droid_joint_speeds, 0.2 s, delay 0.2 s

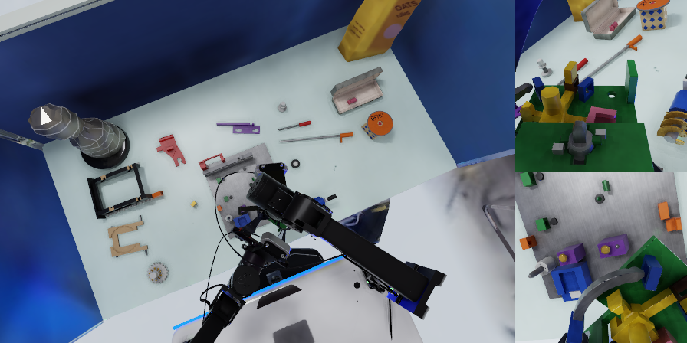R joints 36 101 100 -73 -4 54, 308 -65 187, 17 21 -96, -28 -93 -26, 7. L joints -57 89 40 31 -6 15, 259 -68 151, 59 -74 -32, -80 -53 -27, 68. Camera 284 -35 968, 14 -6 -99, -37 -93 0

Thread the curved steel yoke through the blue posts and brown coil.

[0.00, 0.00, -0.01, 0.01, 0.00, 0.00, 1.00, 0.00, 0.00, 0.00, 0.00, 0.00, 0.00, 0.70]
